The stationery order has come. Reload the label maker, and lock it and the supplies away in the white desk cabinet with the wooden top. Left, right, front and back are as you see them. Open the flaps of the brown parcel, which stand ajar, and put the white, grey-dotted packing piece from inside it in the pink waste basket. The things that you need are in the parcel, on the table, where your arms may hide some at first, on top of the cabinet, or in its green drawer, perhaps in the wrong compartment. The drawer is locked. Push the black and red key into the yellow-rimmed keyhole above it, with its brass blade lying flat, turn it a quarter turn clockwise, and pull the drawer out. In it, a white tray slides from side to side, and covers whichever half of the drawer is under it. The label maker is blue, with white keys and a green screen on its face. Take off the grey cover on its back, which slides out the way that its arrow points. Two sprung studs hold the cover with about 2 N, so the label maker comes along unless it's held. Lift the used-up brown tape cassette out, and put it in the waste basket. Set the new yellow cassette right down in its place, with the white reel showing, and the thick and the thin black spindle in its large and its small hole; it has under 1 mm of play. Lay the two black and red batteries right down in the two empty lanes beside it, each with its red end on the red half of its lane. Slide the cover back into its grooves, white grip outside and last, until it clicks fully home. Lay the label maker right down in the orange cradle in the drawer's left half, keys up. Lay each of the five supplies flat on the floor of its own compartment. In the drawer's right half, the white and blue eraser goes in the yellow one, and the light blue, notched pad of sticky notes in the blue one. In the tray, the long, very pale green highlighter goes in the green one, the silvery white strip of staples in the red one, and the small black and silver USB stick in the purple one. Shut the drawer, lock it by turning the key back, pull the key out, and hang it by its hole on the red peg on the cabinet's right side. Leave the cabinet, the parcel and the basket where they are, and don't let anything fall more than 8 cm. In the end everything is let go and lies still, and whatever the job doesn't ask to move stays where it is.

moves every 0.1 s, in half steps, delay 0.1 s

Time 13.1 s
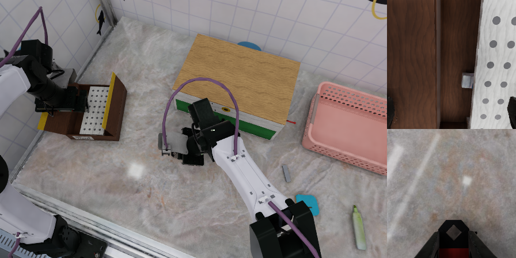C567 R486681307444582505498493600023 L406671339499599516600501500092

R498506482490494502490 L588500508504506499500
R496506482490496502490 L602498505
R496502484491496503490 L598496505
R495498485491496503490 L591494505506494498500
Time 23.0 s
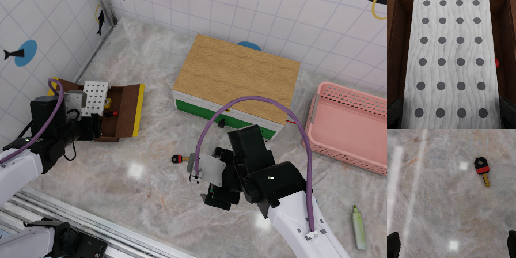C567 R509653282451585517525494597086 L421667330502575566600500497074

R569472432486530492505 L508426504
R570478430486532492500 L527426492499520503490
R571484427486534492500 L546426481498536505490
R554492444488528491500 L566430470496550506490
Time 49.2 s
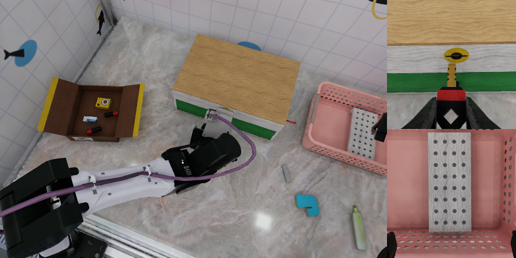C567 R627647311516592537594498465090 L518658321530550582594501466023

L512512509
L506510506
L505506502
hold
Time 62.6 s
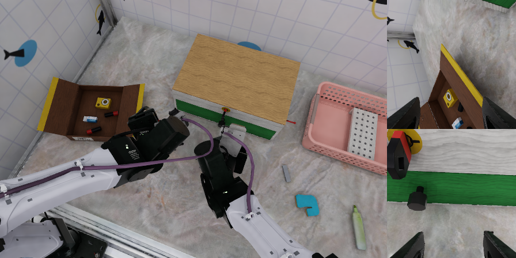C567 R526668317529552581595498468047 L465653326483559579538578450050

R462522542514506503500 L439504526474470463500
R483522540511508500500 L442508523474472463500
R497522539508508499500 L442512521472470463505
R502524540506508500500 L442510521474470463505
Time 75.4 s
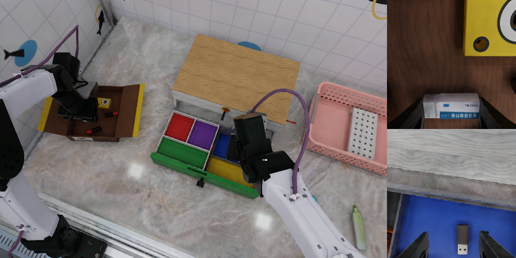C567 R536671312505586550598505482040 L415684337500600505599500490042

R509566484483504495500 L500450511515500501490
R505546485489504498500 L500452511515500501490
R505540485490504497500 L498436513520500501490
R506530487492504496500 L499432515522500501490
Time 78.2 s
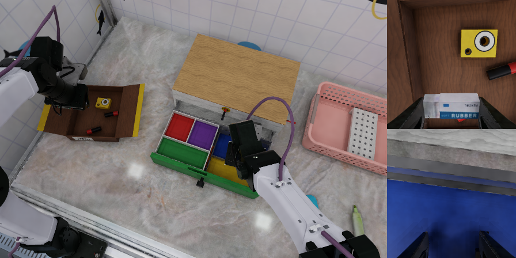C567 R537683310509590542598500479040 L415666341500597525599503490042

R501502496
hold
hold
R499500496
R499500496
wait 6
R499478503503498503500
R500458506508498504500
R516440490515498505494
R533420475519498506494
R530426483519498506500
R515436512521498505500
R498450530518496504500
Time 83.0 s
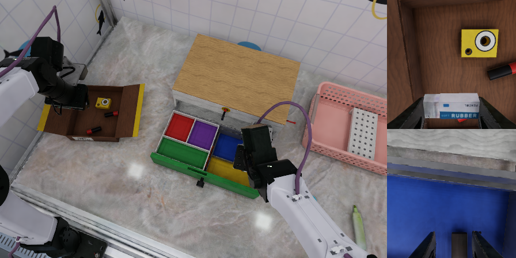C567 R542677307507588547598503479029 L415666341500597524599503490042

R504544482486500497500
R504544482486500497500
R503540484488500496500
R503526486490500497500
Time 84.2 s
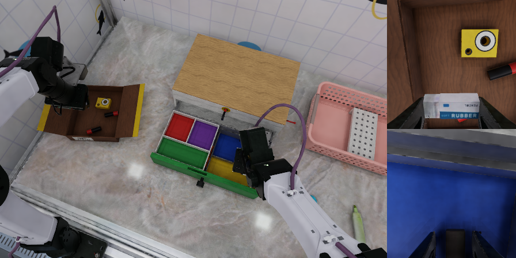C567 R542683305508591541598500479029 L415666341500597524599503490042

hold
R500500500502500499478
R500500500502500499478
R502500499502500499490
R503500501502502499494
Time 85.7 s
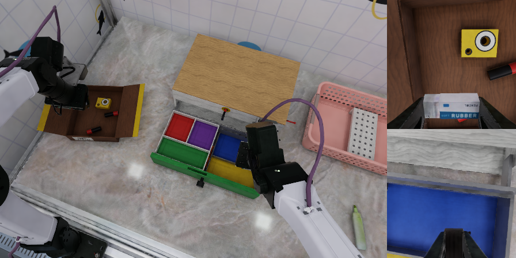C567 R541666308506584554598506479014 L415666341500597524599503490042

R413452542501512508490
R441488524494512506490
R449512512486516503490
R449514512484518502490
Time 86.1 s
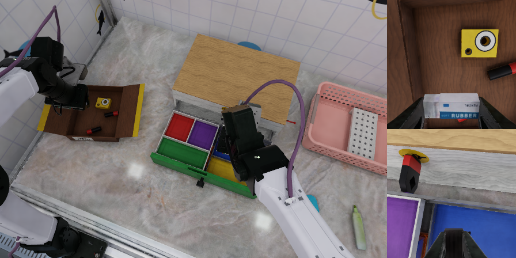C567 R528659315504583556597510479014 L415666341500597524599503490042

R431500527485518501490
R442496517490514502490
R444502510487514500490
R450508508487516498490
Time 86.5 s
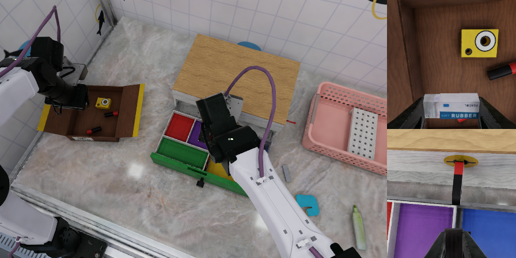C567 R517660320505585552596510474014 L415666341500597524599503490042

R441508519489518498490
R457512505488514496490
R479528489485510493490
R501538480482510492490
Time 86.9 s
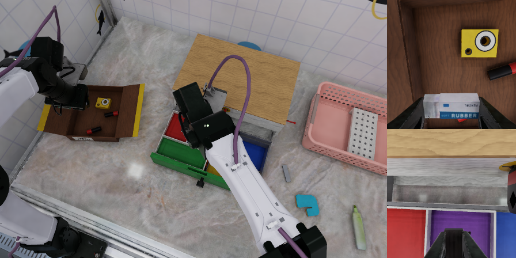C567 R507661324508587549595509469014 L415666341500597524599503490042

R507540485485508493490
R507538489487508494490
R507532491490506495490
R507522495494506496490
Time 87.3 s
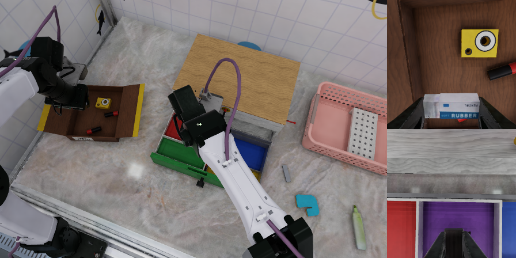C567 R508667323511590543594504467014 L415666341500597524599503490042

R507518495495504498490
R505516496495504498490
R505522496494504496490
R504526494494504496490
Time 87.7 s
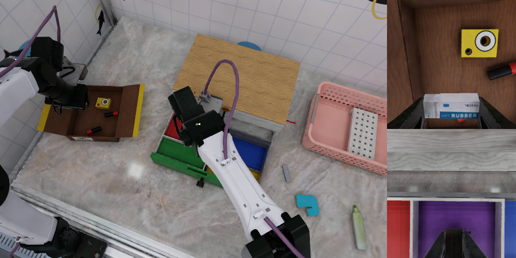C567 R508669323512590541594503467014 L415666341500597524599503490042

R505520496495504498490
R507510495497504497490
R505506496
R505506496
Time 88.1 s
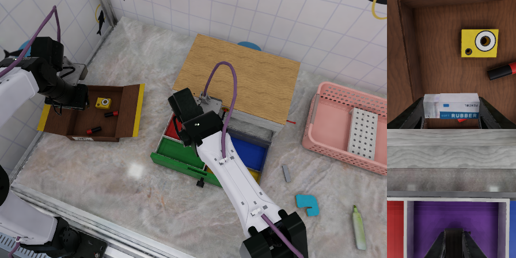C567 R508671323513591540594502467014 L415666341500597524599503490042

R505506496
R505506496
R505506496
R504502499
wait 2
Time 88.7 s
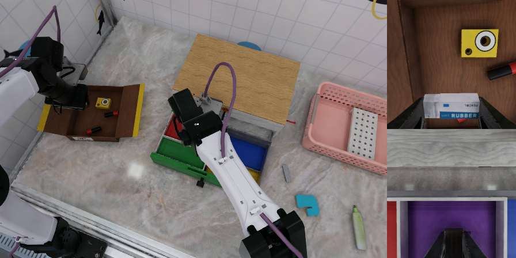C567 R509672322514591539594500466014 L415666341500597524599503490042

hold
hold
hold
hold
hold
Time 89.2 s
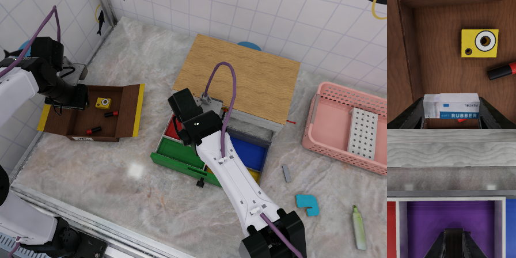C567 R509672322514591539594500465014 L415666341500597524599503490042

hold
R500500500500500500514 L526488489499502498490
R500500500500500500510 L552476479501504496490
R500500500500500500507 L574466471501504496490
L561466474
L559458468502500495490
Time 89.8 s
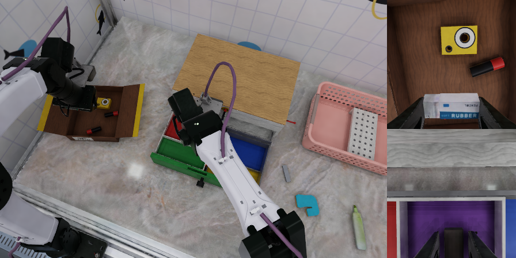C567 R509672322514591539594500465023 L422666339501597522599502486042

L558456466502500495490
L570456459
L557462469
R498488501503500501500 L556464467502498495490
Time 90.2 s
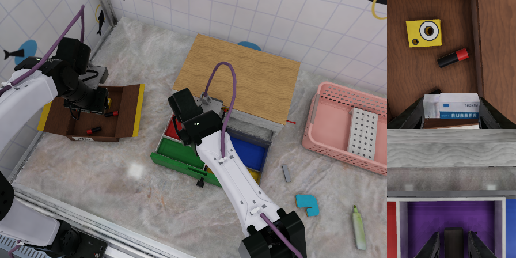C567 R509672322514591539594500465023 L433662335504598522599500483042

R499474503505500502500 L556464467502498495490
R499462503508500504500 L570462464502498495490
R499462503508500504500 L557462471505500496490
R501440502511500507500 L558462472504500494490
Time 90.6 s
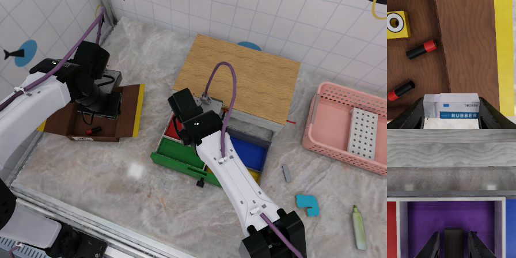C567 R509672322514591539594500465023 L443661330505598520598498481042

R504418501516500509500 L558462472504498494490
R506398500519500510500 L571460468504498494490
R502400499519498510500 L556462473505498496490
R524406489517494511508 L556466471504498494490
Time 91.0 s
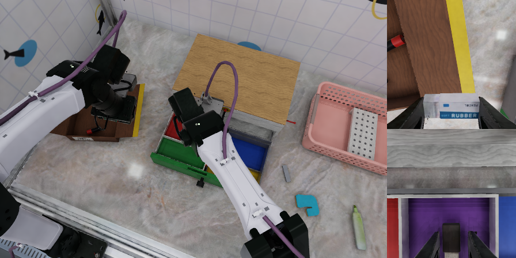C567 R509667322513590541594502465023 L456658326508598519597496477042

R549426471511490507508 L557468471502496495490
R569438460508488505505 L569470468502498495490
R546436481512488509500 L557472475
R541438485515484512508 L554482474501498497490
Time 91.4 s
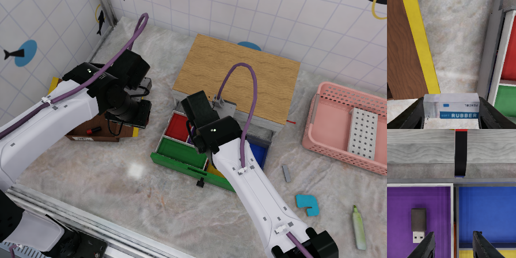C567 R520663315515591539594500465030 L467655321511597520597494475042

R539448479515480512507 L556490471499498498490
R554458461512476509500 L569492468497498499490
R539452479514480510500 L556498473
R539450484519480510508 L554502474496498499490
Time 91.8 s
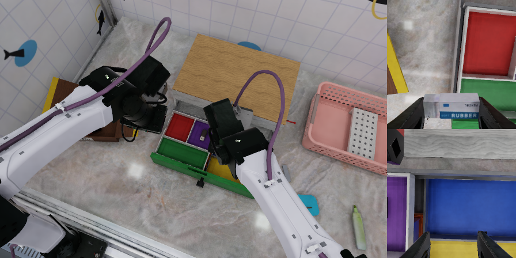C567 R528662310513591539595500469037 L475653318513597519596493474042

R539456479519478510508 L556504473
R552466462515476507505 L570502470497498499490
R539460477516480509500 L556502473
R538460482520478508508 L554504474497500499490
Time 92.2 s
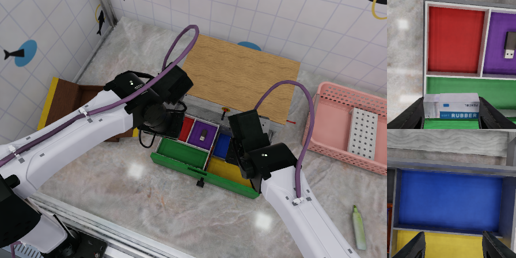C567 R539662303510591540597501474045 L487654313514597517595491472042

R539466479520476508507 L557504475
R553474464519474506500 L571506474497500499490
R539468479519478506500 L554506474
R536468481523476504508 L554508472496500501490
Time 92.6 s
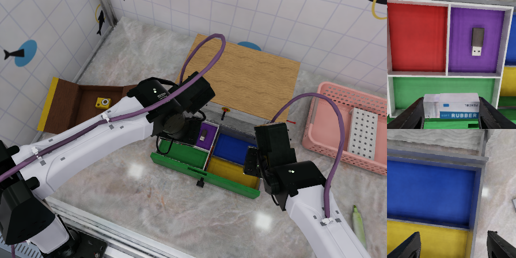C567 R547662298508591542598501479052 L496655310515597517595490470042

R536474481525474504508 L556510473496498501490
R549484465522474503500 L571512472496500499490
R539476479522478503500 L552514473
R535474485524476502507 L551516471
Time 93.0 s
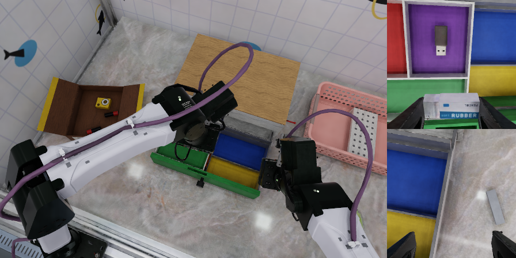C567 R557664292507590544599501484060 L507656306517597515594489469042

R536478483525474499507 L556516471494500502490
R547488470525472499500 L572518470
R536482481523476500500 L552518473
R533482486526474497508 L548524468494500502490
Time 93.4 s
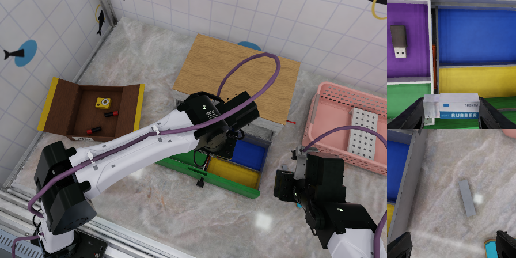C567 R567666286506588546599500488066 L518658302518597514594488467042

R535486485528472496508 L549528470494500502490
R542494474528472494500 L562530471
R534486483526476495500 L549528476494500502490
R522482496528474494507 L524520478
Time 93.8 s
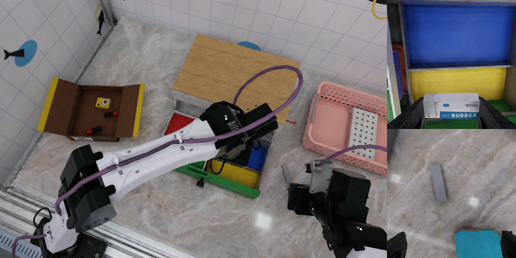C567 R575670280505587549600498493074 L527662299518597513593487466042

R515480501530474493507 L503508486
R516484496528478494500 L495502491
R512482498526480495500 L496500495
R508478504526480495500 L496500495
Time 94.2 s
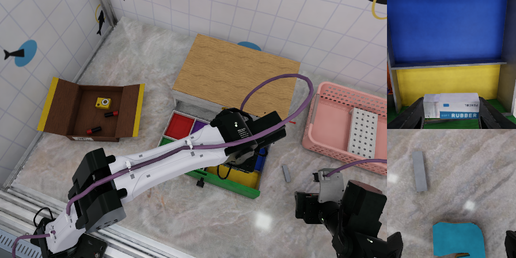C567 R581673276505585552600496498080 L529664297517598512593488465042

R505476507524482496500 L499500496
R502476506524482496500 L499502496
R500476506522484496500
R499478504523484498500 L499504496
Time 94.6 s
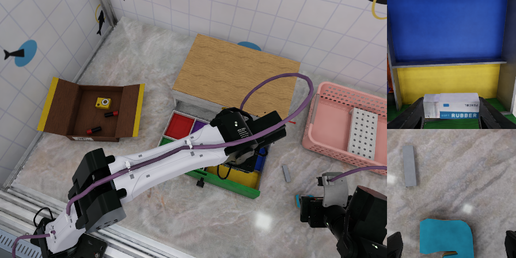C567 R584674275505584554600494501080 L529663296517598511593488466042

R501478504523484498500 L499504498
R496476506523486498500 L499504498
R491474510520486497500
R487472511520486497500
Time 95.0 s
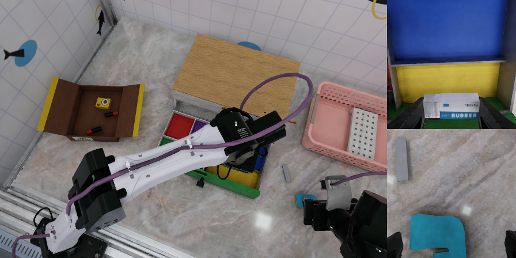C567 R586675274504583555600494502080 L529663296517598511593487466042

R487470511520488497500
R487470511519488499500
R487472511519488499500
R489474510516490498500
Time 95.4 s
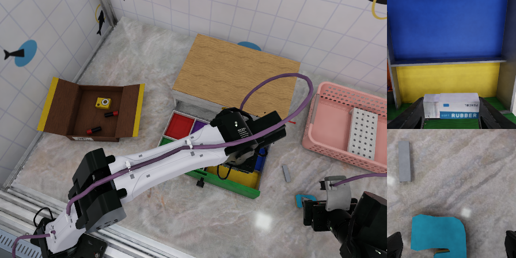C567 R585673274503581558600493504080 L529663296517598511593488466042

R495484508511494500500
R498492505506496500500
hold
hold
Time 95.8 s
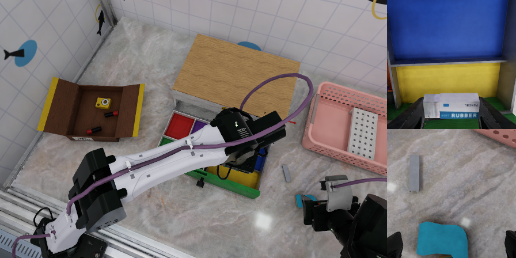C567 R584671276501578563599493507080 L529664296517598511593488466042

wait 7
R497524492491510505500 L496520499499500504490
R493546488484518510500 L489538500497500510490
R492562484478516510500 L487560498495500515490
R494570483476514511500 L486572497494502517490
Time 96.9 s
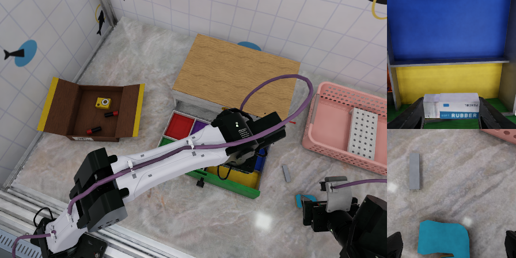C567 R583673275501580560600495504080 L529667296514598510594490466042

R495558487479510508500 L487558498496502512490
R496548489483508506500 L487546498497500510490
R497540491486506503500 L491534499498500507490
R495540491487504505500 L497532503498500505490
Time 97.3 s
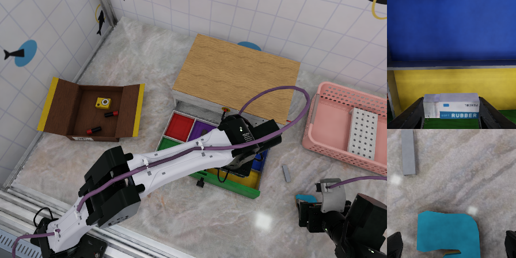C567 R583679273500583555600498502080 L526674295508600506594495467042

R494538489486504503500 L497534503498500507490
R495532491488504502500 L499530503
R495526493490504502500 L499520503499502503490
R496522495492504503500 L501514504501502502490
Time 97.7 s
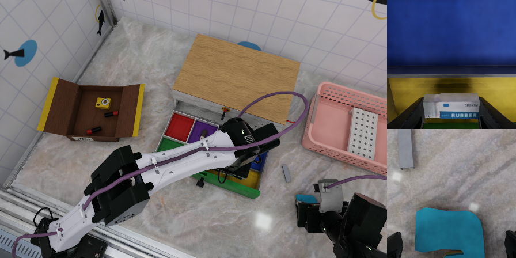C567 R583681273500585553600499502080 L525680295504600505594498467042

R498522494492504503500 L499516504
R497522492492504503500 L499520503499500503490
R495520493492504501500 L499516504
R497512497 L499512504
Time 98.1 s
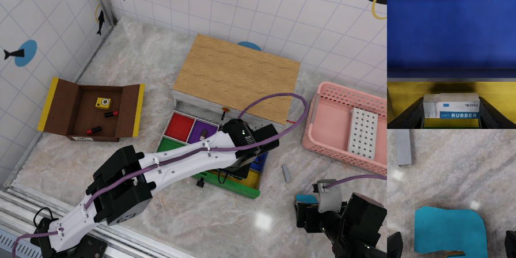C567 R583683272499586551600500501080 L525681294502600504594499467042

R500504500 L501506504
L501502504
L502502506
L501502504
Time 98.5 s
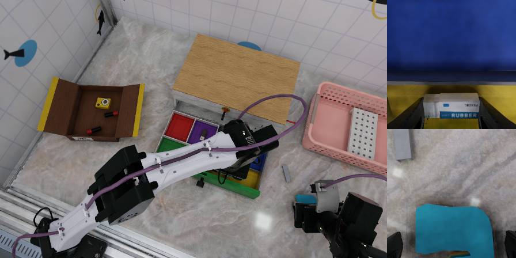C567 R582684272500587550600500500080 L525682294502600504594500467042

L501502504
hold
hold
hold
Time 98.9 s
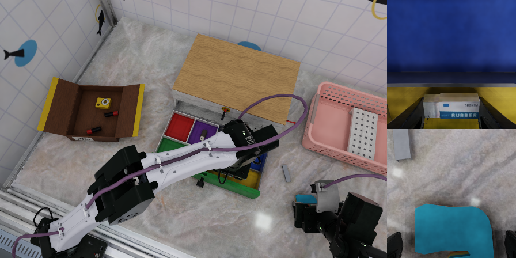C567 R582684272500587550600500500080 L525682295502600504594499467042

hold
R501498502500500500466 L498502501501502502514
R501498502500500500466 L498502501501502502509
R501498502500500500482 L498500501501502502505
